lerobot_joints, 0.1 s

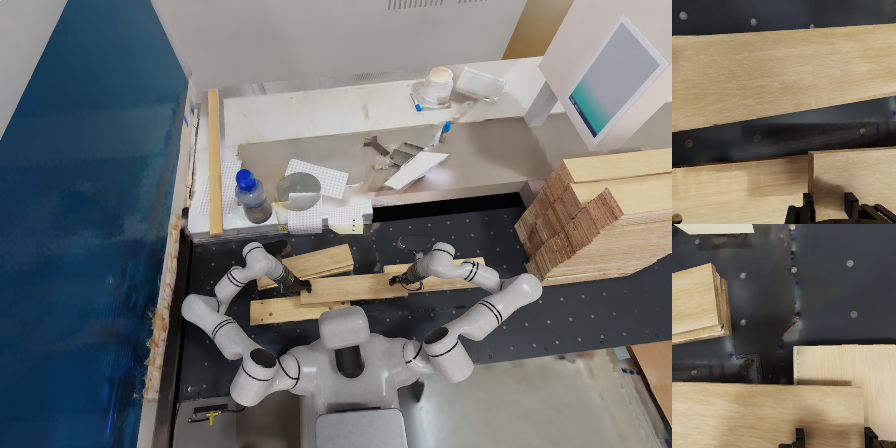R joints 36 55 -104 -122 -89 -88 243, 274 -212 124, 14 18 -97, 0 -98 -18, 52. L joints -51 -78 99 104 93 104 -240, 284 128 121, -2 -28 -96, -2 -96 28, 33. Camera -109 29 1288, 49 -3 -87, -11 -99 -2
{"right_j1.pos": 35.8, "right_j2.pos": 54.7, "right_j3.pos": -103.8, "right_j4.pos": -121.6, "right_j5.pos": -89.4, "right_j6.pos": -87.7, "right_j7.pos": 242.7, "right_grip.pos": 84, "left_j1.pos": -50.6, "left_j2.pos": -78.4, "left_j3.pos": 99.5, "left_j4.pos": 104.1, "left_j5.pos": 92.9, "left_j6.pos": 103.9, "left_j7.pos": -240.5, "left_grip.pos": 53}

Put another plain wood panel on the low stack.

{"right_j1.pos": 27.7, "right_j2.pos": 51.4, "right_j3.pos": -99.1, "right_j4.pos": -118.2, "right_j5.pos": -86.7, "right_j6.pos": -86.0, "right_j7.pos": 233.0, "right_grip.pos": 80, "left_j1.pos": -57.0, "left_j2.pos": -83.0, "left_j3.pos": 101.9, "left_j4.pos": 101.9, "left_j5.pos": 94.8, "left_j6.pos": 102.2, "left_j7.pos": -244.6, "left_grip.pos": 50}
